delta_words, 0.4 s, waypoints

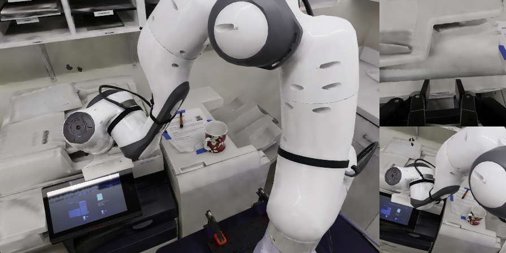R -274 604 646, -11 76 64, 95 -11 29, 41. Camera 710, 0 63 78, 100 0 0

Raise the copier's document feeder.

R left 58 down 42 away 13 tipaway 4 tipleft 2 close 1
